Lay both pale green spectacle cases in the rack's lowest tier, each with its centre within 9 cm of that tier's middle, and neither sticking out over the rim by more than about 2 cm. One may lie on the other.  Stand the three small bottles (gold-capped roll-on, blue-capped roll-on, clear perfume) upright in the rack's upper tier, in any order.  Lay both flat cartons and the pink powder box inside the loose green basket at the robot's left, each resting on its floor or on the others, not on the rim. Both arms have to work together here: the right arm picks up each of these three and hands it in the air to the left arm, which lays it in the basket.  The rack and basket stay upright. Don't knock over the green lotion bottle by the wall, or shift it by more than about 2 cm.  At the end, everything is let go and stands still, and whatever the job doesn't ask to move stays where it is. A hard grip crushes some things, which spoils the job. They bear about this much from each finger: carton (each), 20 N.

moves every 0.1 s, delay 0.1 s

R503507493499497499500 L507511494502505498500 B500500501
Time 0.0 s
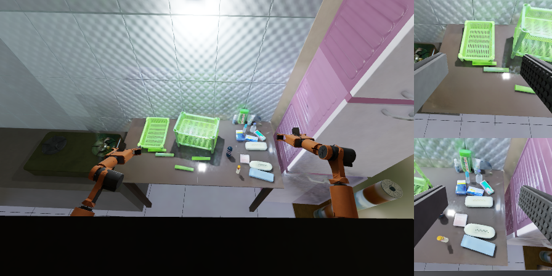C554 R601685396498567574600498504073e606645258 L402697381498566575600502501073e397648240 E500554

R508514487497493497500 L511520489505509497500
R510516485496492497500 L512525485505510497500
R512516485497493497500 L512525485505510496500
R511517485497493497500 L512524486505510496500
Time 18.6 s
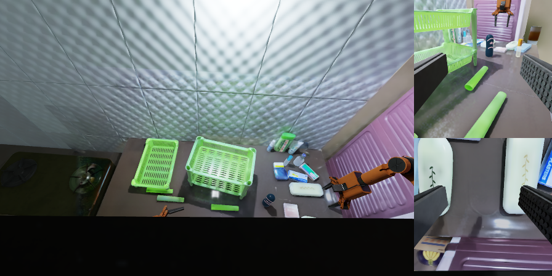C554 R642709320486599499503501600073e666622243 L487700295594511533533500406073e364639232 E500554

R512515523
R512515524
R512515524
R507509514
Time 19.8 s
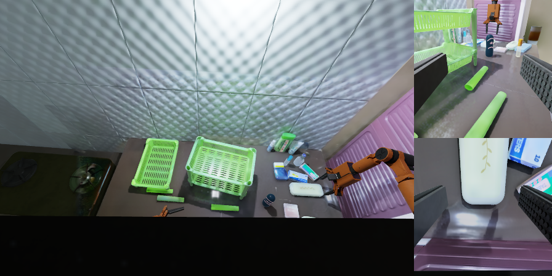C554 R652723337486599499503501600073e658626261 L487700295594511533533500406073e364639232 E500554

R499507501
R500506501
R500505501
R500505501
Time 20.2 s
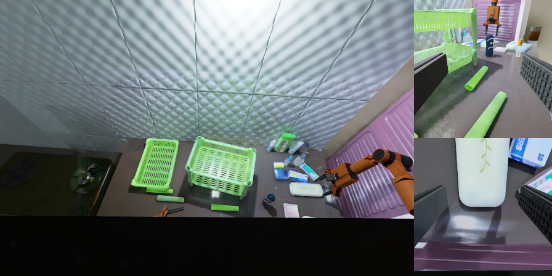C554 R652726337485599499503501600073e657627262 L487700295594511533533500406073e364639232 E500554

R500505500
R499503500
hold
hold
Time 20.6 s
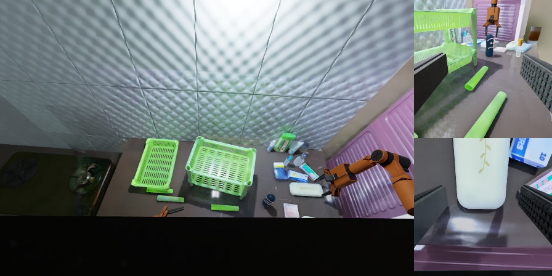C554 R652727338485599499503501600073e656627262 L487700295594511533533500406073e364639232 E500554

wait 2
R499505499
R498510498499500499500
R498516499
R497520500
R497518500
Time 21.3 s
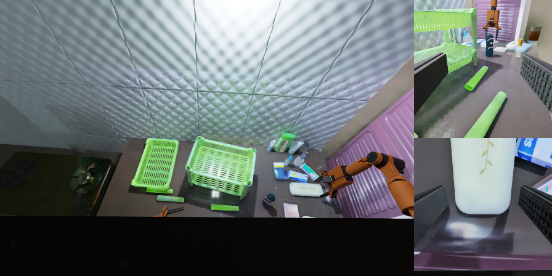C554 R651732337486599499503502600073e654629263 L487700295594511533533500406073e364639232 E500554

R497515500
R499508500500500500494
R499502501500500500494
R500500501500500500489
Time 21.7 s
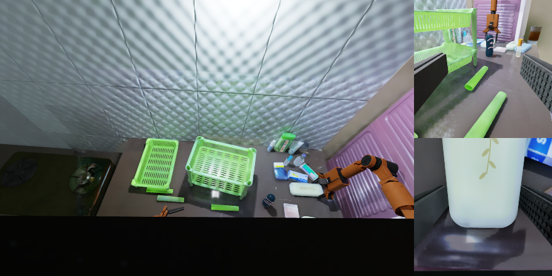C554 R650737337486599498503502600070e652630265 L487700295594511533533500406073e364639232 E500554

R500501500500500500489
R500501500500500500494
R500500500500500500494
R498483498500500500494
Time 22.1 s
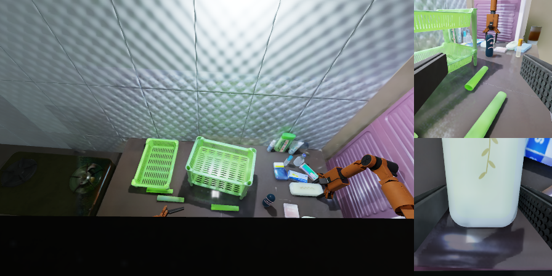C554 R650737337486599499503502600068e652630264 L487700295594511533533500406073e364639232 E500554

R498467496500500500504
R493470487
R486477481
R485483476
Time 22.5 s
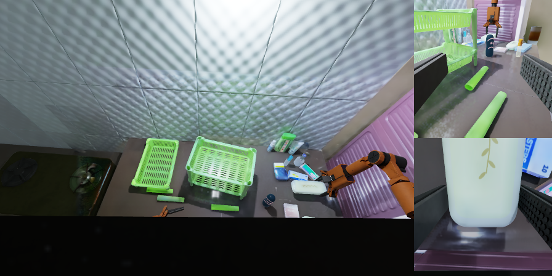C554 R647726334487599499503501600068e657628259 L487700295594511533533500406073e364639232 E500554

R483484476
R484484476
R483484476
R483484476
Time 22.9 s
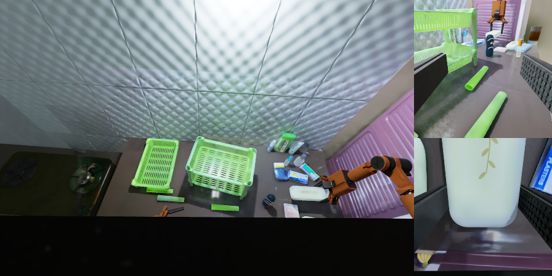C554 R639718324487599499503502600068e661627248 L487700295594511533533500406073e364639232 E500554

R484485476500499500500
R484485476
R484484476
R482485477
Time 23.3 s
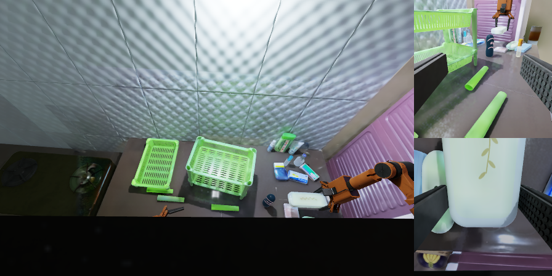C554 R632711314487599499502501600068e664624240 L487700295594511533533500406073e364639232 E500554

R481485478500499500500
R479486479
R478487480500498500500
R476488481
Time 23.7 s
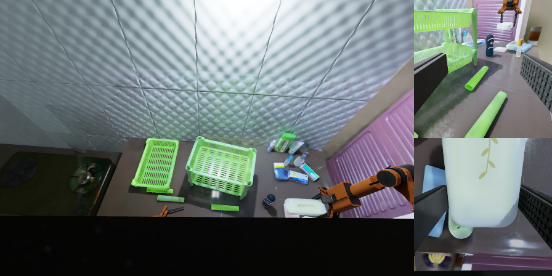C554 R623704305486599499501501600068e665623235 L487700295594511533533500406073e364639232 E500554

R475489483500498500500
R475490484
R472490485500498500500
R471492487500497501500
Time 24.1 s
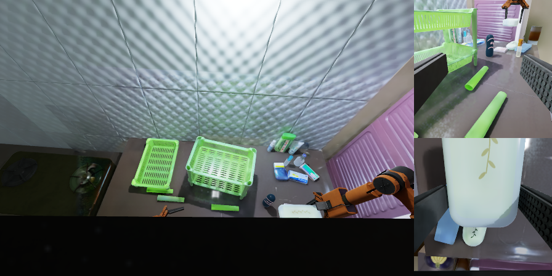C554 R612699298487599499499501600068e664624233 L487700295594511533533500406073e364639232 E500554

R471493488
R470494489500498500500
R468495491500497500500e479519509
R467495493500497500500e476520510
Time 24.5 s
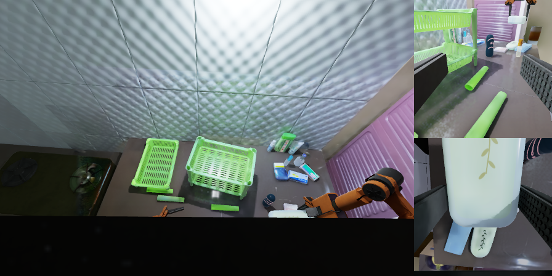C554 R599696292486599498495502600068e659629235 L487700295594511533533500406073e364639232 E500554

R466497493499497500500
R467498496500496500500
R466499497500496500500
R467500498500497500500
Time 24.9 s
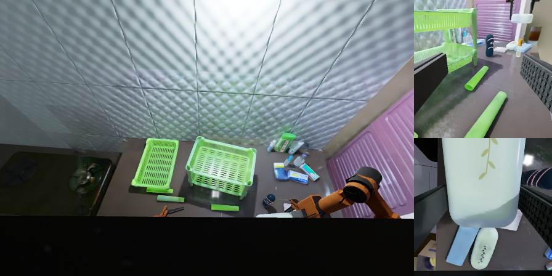C554 R585695290487599497490502599068e649636240 L487700295594511533533500406073e364639232 E500554

R466501500500497501500
R466503502500496501500
R466504503500496500500
R467505505500496500500
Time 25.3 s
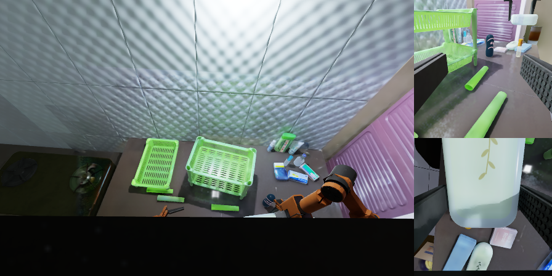C554 R571695290486599496485502599068e638642247 L487700295594511533533500406073e364639232 E500554

R467506507500496500500
R468508509500497500500
R469509510500496501500e472508512
R470510512500496500500
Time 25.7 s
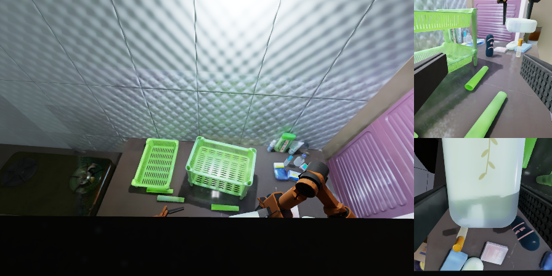C554 R558698293487599495479502598068e626646254 L487700295594511533533500406073e364639232 E500554

R470511513500497500500
R471511513501496501500
R472512513501496500500
R472512514500496500500
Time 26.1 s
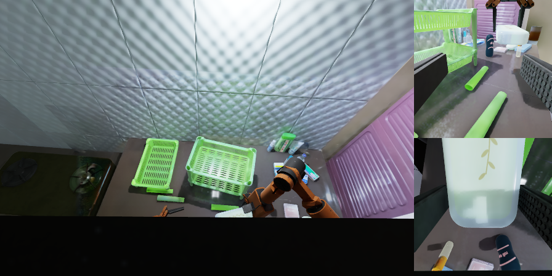C554 R545703298487599495474502597068e615648259 L487700295594511533533500406073e364639232 E500554

R472512515500496500500
R472512515500496500500
R472512514500496500500
R484506508
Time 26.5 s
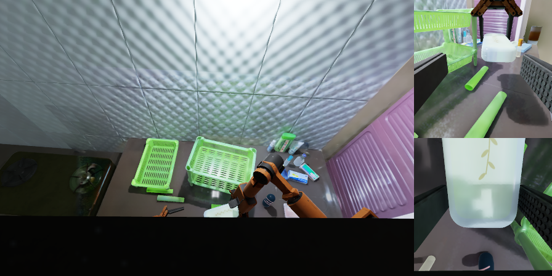C554 R534709305488599494468502595068e606648266 L487700295594511533533500406073e364639232 E500554

R485504505
R481507505500498500500
R481506505
R490503503
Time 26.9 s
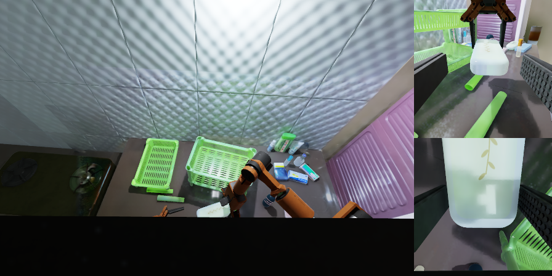C554 R526712307488599494466502594068e599647269 L487700295594511533533500406073e364639232 E500554

R492501499
R489500497
R490500497
R492500498
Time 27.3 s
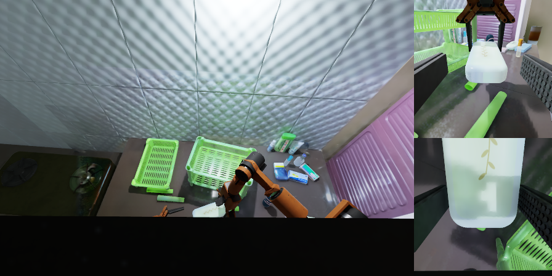C554 R522712307488599494465502594068e595647270 L487700295594511533533500406073e364639232 E500554

R494501498
R494501498
R494500498
R495500499
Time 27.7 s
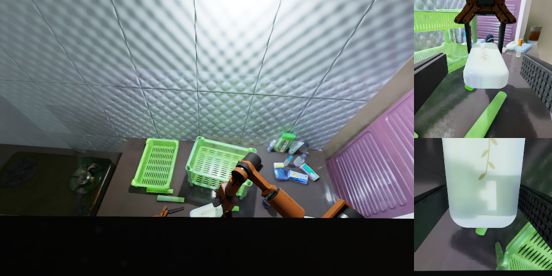C554 R519712306488599494465502594068e593647270 L487700295594511533533500406073e364639232 E500554

R495501499
R497500499
hold
hold
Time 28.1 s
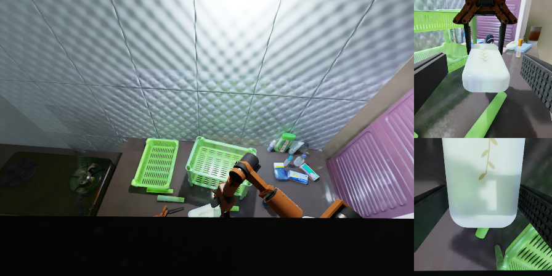C554 R518712306488599494465502594068e592647270 L487700295594511533533500406073e365639232 E500554

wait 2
L509505502499500501500
L517509503
L513506502
L508507504
L508509503
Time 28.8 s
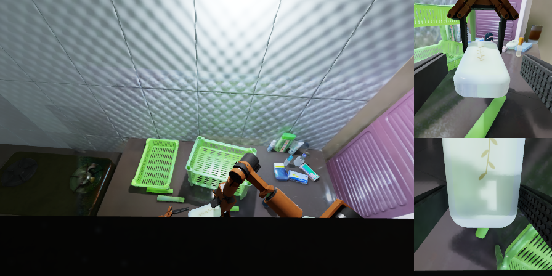C554 R518712306488599494465502594068e592647270 L492704296594513533533499406073e368641233 E500554

L508508502e513506497
L505504502e509504495
L503504501
L504505501
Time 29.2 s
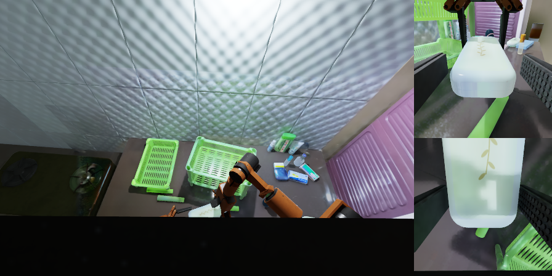C554 R518712306488599494465502594068e592647270 L495706297594513532533500406073e373644233 E500554

L504504501
L503503502
L503504502
L503504501
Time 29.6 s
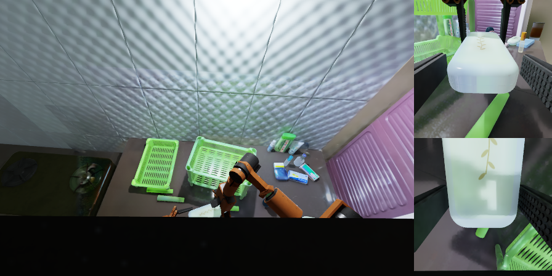C554 R518712306488599494465502594068e592647270 L496708297594513533533499406073e375644233 E500554

L503503501
L502501501499499500494
L500500501500499500494e502501496
L500501499500500500489
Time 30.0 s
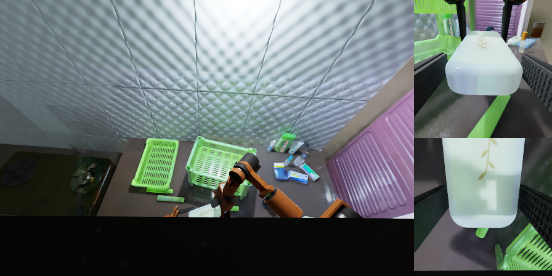C554 R518712306488599494465502594068e592647270 L497709298594513533533499406070e376645234 E500554

L500500499500500500489
L500500500500500500494
L500501500500500500494
L500500500500500500494
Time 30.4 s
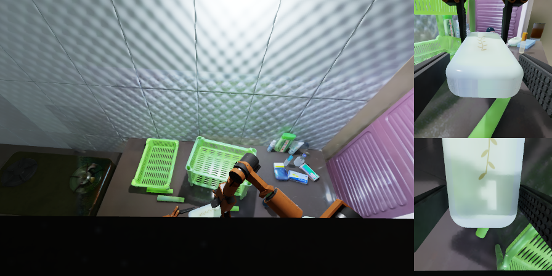C554 R518712306488599494465502594068e592647270 L497709298594512533533499406068e376645233 E500554

L500500500500500500504
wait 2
R500501500500499500514
R500501500500499500506
R500500500500500500505
hold
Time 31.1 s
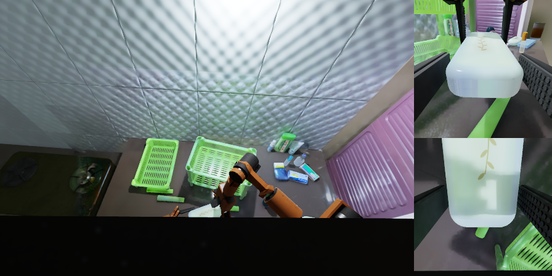C554 R518712306488599494465502594070e592647270 L497709298593513533534499406068e376645233 E500554

hold
hold
R503486500
R505471500
R504478501
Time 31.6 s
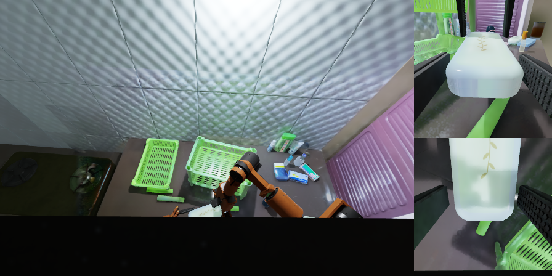C554 R518708305488599494464502593071e593646270 L497709298593513533534499406068e376645233 E500554

R515490498500502500500
R527493494500503500500
R532498492500503499500 L506500509500503500500
R533501491500504499500 L512500518500506501500
